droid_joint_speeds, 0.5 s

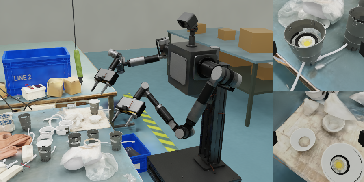R joints 164 -64 -139 -100 54 83 29, 673 -135 182, 65 39 -65, 50 -87 -1, 82. L joints -114 -97 150 -104 51 116 -69, 636 259 129, 71 52 -48, 60 -80 2, 82. Torso joints 495. Base. Head 8 40. Camera 1062 1721 870, -32 -88 -34, -94 34 0

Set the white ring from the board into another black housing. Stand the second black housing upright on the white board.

[0.00, 0.00, 0.00, 0.00, 0.00, 0.00, 0.00, 0.00, 0.18, 0.01, 0.04, -0.09, 0.29, -0.05, 0.08, 0.00, 0.000, 0.000, 0.000, 0.000, 0.00, 0.00]
